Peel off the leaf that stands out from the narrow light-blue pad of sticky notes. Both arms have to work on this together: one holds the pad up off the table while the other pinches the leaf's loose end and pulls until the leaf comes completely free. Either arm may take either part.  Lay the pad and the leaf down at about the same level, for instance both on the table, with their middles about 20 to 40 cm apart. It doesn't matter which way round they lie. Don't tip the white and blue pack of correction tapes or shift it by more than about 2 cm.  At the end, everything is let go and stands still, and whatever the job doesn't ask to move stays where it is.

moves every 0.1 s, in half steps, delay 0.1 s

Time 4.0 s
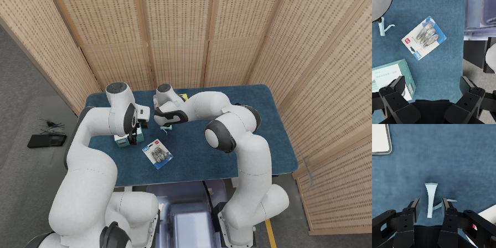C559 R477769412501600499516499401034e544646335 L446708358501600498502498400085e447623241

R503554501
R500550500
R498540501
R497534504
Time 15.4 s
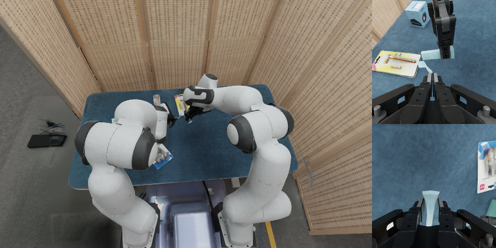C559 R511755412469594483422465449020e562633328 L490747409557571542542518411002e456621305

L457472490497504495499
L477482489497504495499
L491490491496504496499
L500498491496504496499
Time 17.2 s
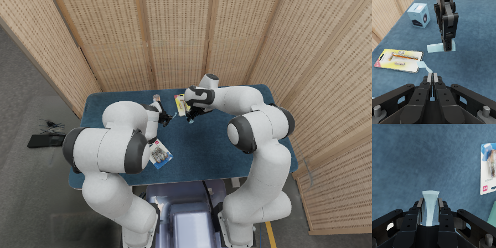C559 R515756412471594484420467449020e563632327 L485742407560570539541515410002e452619301

R665506495514498475490 L574548492492494488499
R672504491516496474490 L571564494492494488499
R670504487515494472490 L554580500492494488499
R665504486515494472490 L542590508495494489499
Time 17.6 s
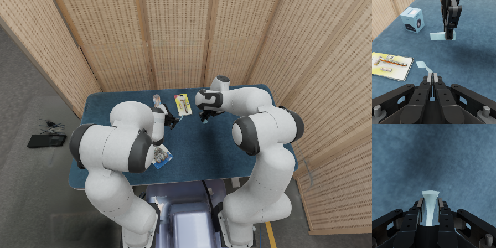C559 R539758413484598490416481449020e566629323 L495746404564567538545507411002e455620304

R660512486514494475490 L528596515496496491499
R658520487514494478490 L519600520497496490499
R637554488508494485490 L511600522499496494499
R617586489505494491490 L503600525
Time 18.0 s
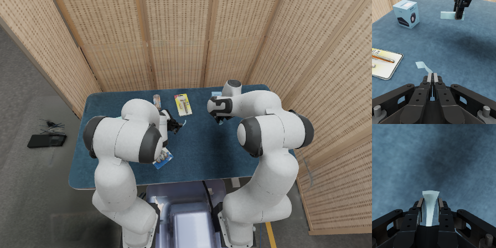C559 R563760412497600498415496448020e570627320 L499758402568564536547500412002e460625312

R575604494503494496490 L499590525
R542614499 L501580524
R516596505499494498490 L501562524
R504576509497494499490 L503546523
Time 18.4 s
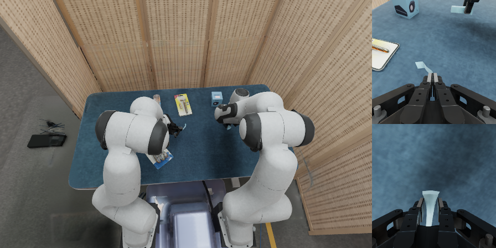C559 R575772410500600500415500448020e572630324 L499769402569563535548498412002e464630321

R502550513 L502536521
R502534517 L502532521
R503524519 L503528519
R503520519 L502526517
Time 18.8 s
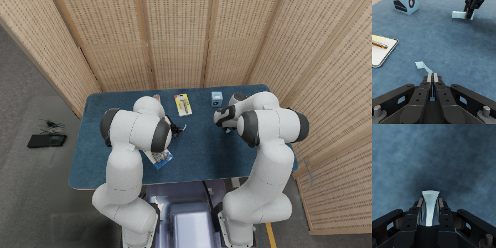C559 R575779409500600499415499448020e572633329 L499772403569564535548498412002e465632323

R503518519 L502522517
R502516517 L502520517
R502516517 L502518517
R503516516 L501516515
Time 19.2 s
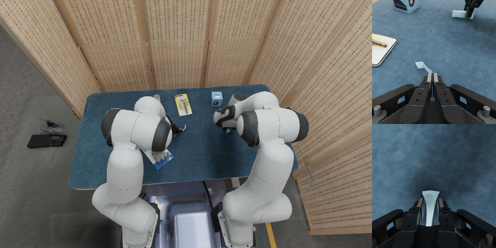C559 R575779409500600499415499448020e572633329 L499774403569563536548498412002e466633325

R503516516 L502516513
R503514514 L502512508
R503512510 L500506504
R503506505
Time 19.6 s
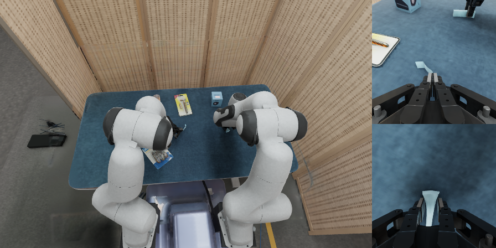C559 R575780411500600499416499446020e572635331 L500776405568563537548500412002e466635326

hold
L500496500
L499496498
L501496497
L501496497
L501496497
L501496497
L499496498
L499496498
L499496498
R501502497500500500529 L499496498499500498540
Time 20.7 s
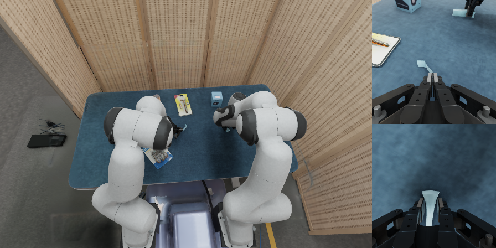C559 R575781411500600499416500446020e572635331 L500776405568563537548501412002e466635327

R501502497500500500529 L499496498499500498540
R501502497500500500529 L499496498499500498540
R497498499501500502520 L499496498499500498536
R495492503503500501511 L499498498499500498526
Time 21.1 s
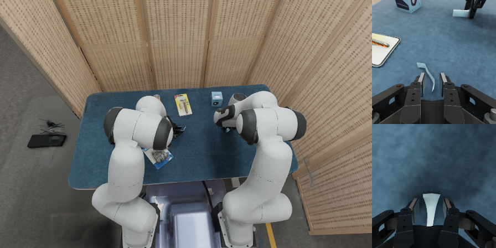C559 R576782411500600498416499446043e573636332 L500776406568563537548501412028e466635327

R493490504 L500498496498500501517
R493490504 L500500496498500501508
R496492500 L500500496
R496492497 L500500496
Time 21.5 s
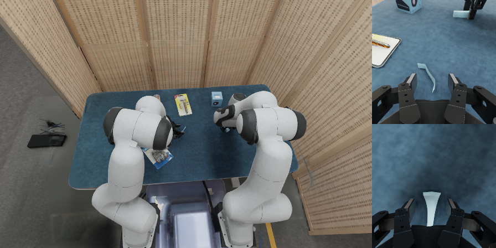C559 R576782411500600499416499445049e573636332 L500775406568563538548501412050e466635327

R498494496 L500500496
R498494496 L500500496
R499496494
R499496494
R498498492
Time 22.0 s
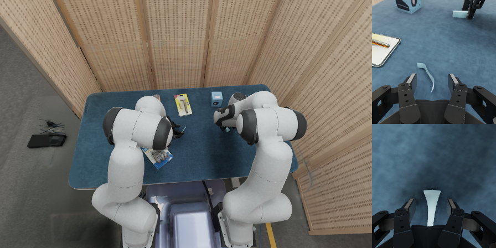C559 R576781412500600500416500445049e573635332 L500775405568563538548500412050e466635326

R498478492 L485486492
R499458494 L470470484
R498426496 L455438477
R499402494 L443410475
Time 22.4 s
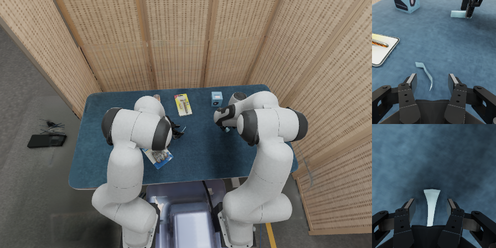C559 R576779412500600500416500445049e573634330 L498774404569563536547499412050e465633324

R498386492 L446386477
R499378489 L455372477
R500402487 L468390480
R500428487 L480414481
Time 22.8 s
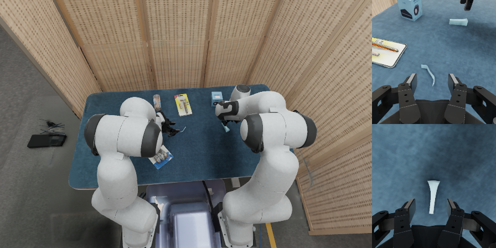C559 R575763413500600501416500445049e573628321 L491759402568564536547500412050e458625314

R502464486 L488452484
R500488487 L492480488
R501502488 L492500493
R503506492 L492506497
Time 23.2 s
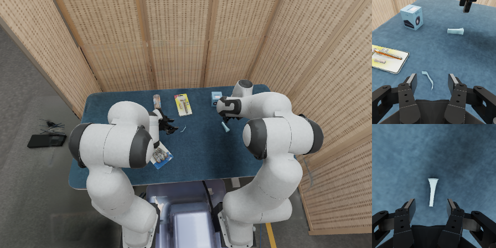C559 R575755412499600502416500445049e573624315 L490750400569562537548500412050e454621305

R502506495 L494508501
R503504496 L493506504
R502502499 L493504504
L496504504
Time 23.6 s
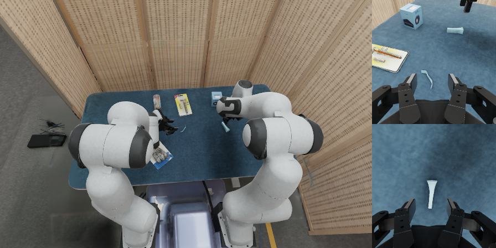C559 R575756411500600500416500445049e572624315 L490751399568563537548500412050e454620305

L497504504
R500500504 L499504503
R500500504 L499504503
R500500504 L501504502
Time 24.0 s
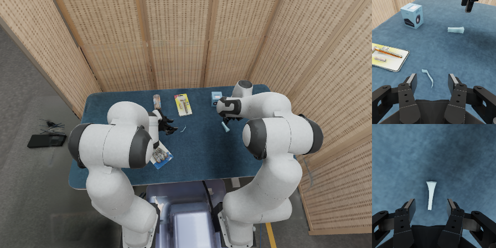C559 R575756411500600500416500446049e572624315 L489751399568563537548500412050e453620305

R500500504 L501504502
R500502504
R499502503
R501504502
R501504502
L502500504
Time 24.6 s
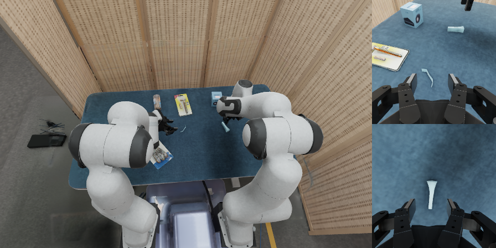C559 R575756411500600500416500446049e572624315 L489751399568563537548500412050e454621305

L502498504
L502498504
L502498504
hold
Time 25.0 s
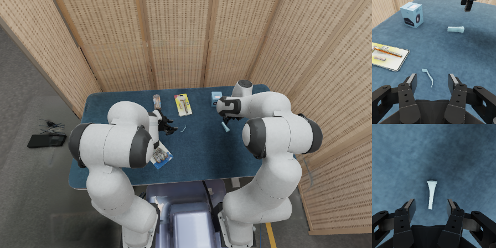C559 R575756411500600499416499446049e572624316 L489751399568563537548500412050e454621305

hold
hold
hold
hold
